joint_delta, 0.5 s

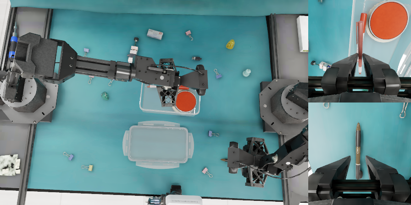R joints 57 -3 52 -18 36 76, -201 -299 28, 1 20 -98, 100 -7 0, 31. L joints 0 31 -13 14 70 -10, 45 -30 87, 23 -4 -97, -97 -9 -23, 9. Camera -237 -1 969, 24 1 -97, 4 -100 0

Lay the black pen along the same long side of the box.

R500524508484469518499 L499543527507446483491
